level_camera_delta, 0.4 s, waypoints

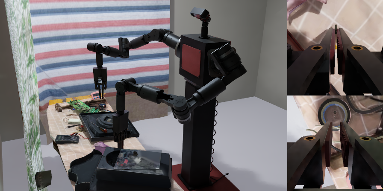R -307 791 2143, 1 100 -1, -100 1 0, 10. L -124 852 1477, -3 100 -1, 51 2 86, 3. Camera 867, 0 34 94, 100 0 0

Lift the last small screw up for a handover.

R500500500500500500502 L498495503500501501497
